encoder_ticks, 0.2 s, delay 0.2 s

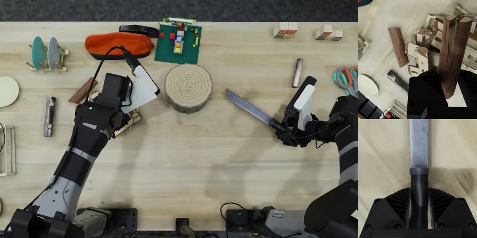R joints -31 102 67 -56 -26 -84, 308 -333 38, 21 39 -90, 81 -58 -6, 28. L joints -14 93 72 -55 -20 40, 351 232 101, 29 28 -92, -71 -57 -40, 32. Camera 177 10 870, 19 0 -98, 1 -100 0
1700,3211,2816,1410,1749,1088,28,1890,3106,2868,1421,1822,2504,32

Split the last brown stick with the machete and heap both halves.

1693,3193,2827,1420,1731,1102,0,1887,3087,2850,1439,1819,2510,0
